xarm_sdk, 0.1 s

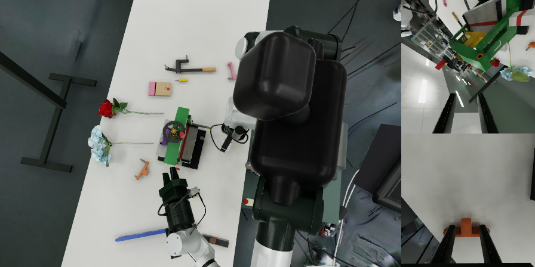R 108 -76 31, 0 0 -100, 96 -29 0, 40. L 320 190 298, 47 -84 -26, 52 50 -69, 36. Camera 198 234 1250, 5 -22 -97, -98 -22 0
right.set_servo_cartesian([108.0, -75.5, 30.8, 180.0, -0.3, 73.2])
right.set_gripper_position(389)
left.set_servo_cartesian([320.3, 189.6, 297.6, -110.8, 42.5, -165.4])
left.set_gripper_position(347)

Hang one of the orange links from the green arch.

right.set_servo_cartesian([106.1, -75.9, 16.2, 180.0, 0.0, 73.5])
right.set_gripper_position(387)
left.set_servo_cartesian([320.1, 189.8, 297.3, -110.7, 42.6, -165.4])
left.set_gripper_position(344)
